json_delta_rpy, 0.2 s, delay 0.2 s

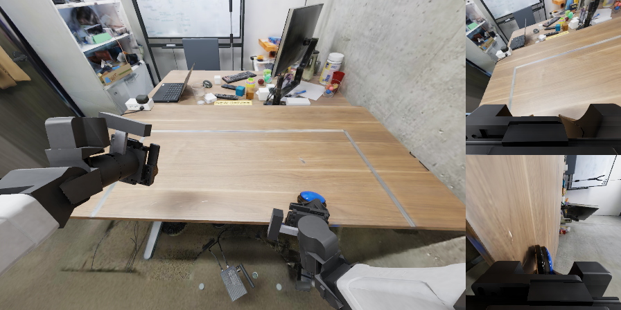R 334 -224 51, 92 -19 -34, 33 -7 94, 30. L 371 282 178, 81 0 -59, -15 -97 -21, 55. Camera 98 28 532, 69 2 -73, 2 -100 -1

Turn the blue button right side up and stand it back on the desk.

{"right": {"position": {"x": 1.1, "y": 1.6, "z": 6.1}, "rotation": {"roll": 0.7, "pitch": -1.0, "yaw": 0.0}, "grip": 0.81}, "left": {"grip": 0.76}}
